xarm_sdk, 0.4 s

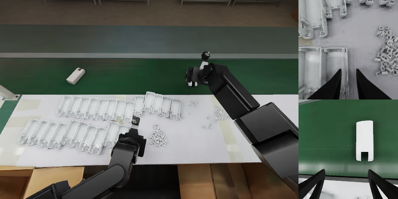R 651 -200 86, 49 19 -85, -1 -98 -22, 73. L 361 75 31, 49 -11 -86, -20 -98 0, 25. Base. Camera 217 28 609, 51 -1 -86, 1 -100 2
right.set_servo_cartesian([650.7, -200.0, 85.7, -165.5, -28.5, -7.5])
right.set_gripper_position(621)
left.set_servo_cartesian([360.7, 75.5, 30.9, 179.7, -30.1, -11.7])
left.set_gripper_position(214)
base.move(0.0, 0.0, 0.0)

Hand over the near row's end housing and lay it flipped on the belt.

right.set_servo_cartesian([632.5, -182.5, 97.9, -154.7, -26.9, -12.2])
right.set_gripper_position(632)
left.set_servo_cartesian([361.8, 76.4, 25.1, 179.9, -30.0, -11.6])
left.set_gripper_position(0)
base.move(-0.3, 0.0, 0.0)
